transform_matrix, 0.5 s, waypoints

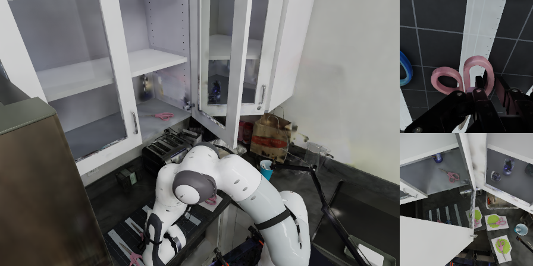R 471 325 20, 38 16 -91, -39 92 0, 22. Camera -211 460 1067, 71 -46 -54, -55 -84 0
matrix: -0.840 -0.387 0.381 0.471 -0.353 0.922 0.159 0.325 -0.413 -0.001 -0.911 0.020; gripper: 0.022

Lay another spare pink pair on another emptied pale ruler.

matrix: -0.841 -0.388 0.378 0.469 -0.354 0.922 0.158 0.324 -0.409 -0.001 -0.912 0.022
